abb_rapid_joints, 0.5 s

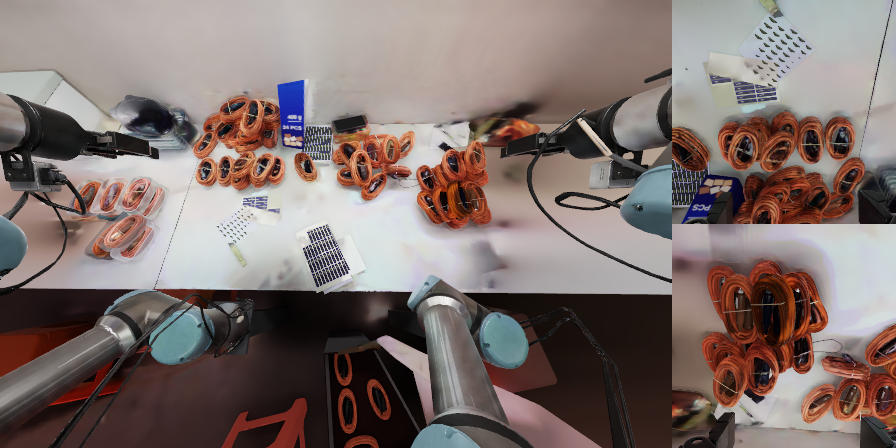R joints 55 -126 114 -103 -73 -34, 394 -407 404, 49 0 -87, -4 100 -2, 88. L joints 72 -126 112 -103 -82 -15, 373 444 424, 48 0 -88, 1 100 0, 88. Camera 74 5 758, 38 1 -93, 1 -100 -1
T_ROB_R: MoveAbsJ [54.6,-125.7,113.9,-103.0,-73.2,-34.2], vmax, fine, tool0;
T_ROB_R: g_MoveTo 87.6;
T_ROB_L: MoveAbsJ [72.4,-126.4,112.0,-103.2,-82.0,-15.0], vmax, fine, tool0;
T_ROB_L: g_MoveTo 87.6;

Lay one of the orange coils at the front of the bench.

T_ROB_R: MoveAbsJ [87.4,-107.7,122.9,-135.3,-85.5,-10.8], vmax, fine, tool0;
